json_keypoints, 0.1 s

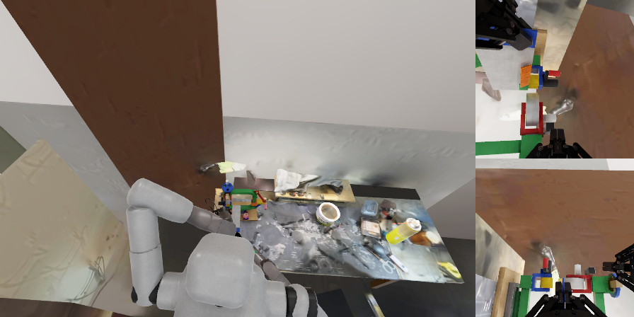R 324 10 132, 69 72 -3, 1 4 100, 2. L 391 61 220, 64 20 -74, -26 96 3, 0. Camera -102 -39 1193, 65 4 -76, 8 -100 2
{"right": {"points": [241.3, -76.4, 135.7, 324.1, 9.9, 120.9, 324.2, 10.8, 143.1]}, "left": {"points": [313.4, 37.5, 309.1, 388.0, 70.6, 220.6, 393.2, 51.3, 220.1]}}

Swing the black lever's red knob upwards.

{"right": {"points": [244.9, -74.1, 133.5, 326.7, 13.3, 120.0, 326.9, 13.9, 140.0]}, "left": {"points": [313.7, 37.5, 309.0, 388.3, 70.7, 220.4, 393.5, 51.4, 219.9]}}
